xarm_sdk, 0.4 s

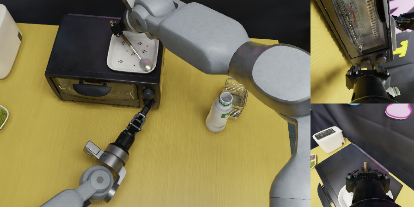R 722 146 239, 47 44 -76, 69 -72 0, 11. L 545 33 80, 91 -40 -10, -3 -30 95, 35. Camera 94 -28 995, 45 4 -89, 8 -100 0
right.set_servo_cartesian([721.5, 146.4, 239.0, 179.8, -40.1, 43.9])
right.set_gripper_position(89)
left.set_servo_cartesian([545.1, 33.0, 80.4, 95.8, -16.9, 64.9])
left.set_gripper_position(292)

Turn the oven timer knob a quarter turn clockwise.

right.set_servo_cartesian([721.5, 147.4, 233.8, 180.0, -40.1, 43.8])
right.set_gripper_position(295)
left.set_servo_cartesian([545.2, 32.5, 81.4, 108.8, -39.6, 59.3])
left.set_gripper_position(169)
